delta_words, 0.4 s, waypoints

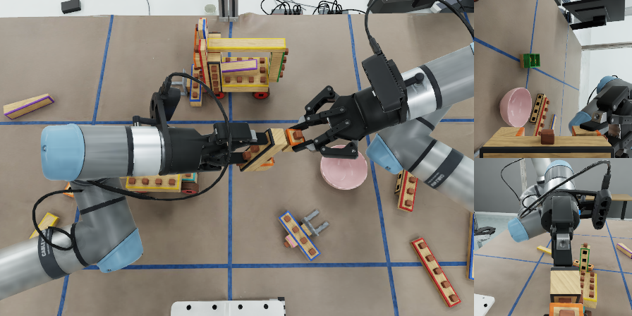R 109 506 225, -88 43 -21, -22 1 97, 32. L 32 514 209, 89 42 20, 41 -91 9, 78. Camera 805, 0 94 35, 100 0 0

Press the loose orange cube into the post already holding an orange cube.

R left 7 up 3 near 2 cw 1 close 32 L right 0 cw 1 close 40
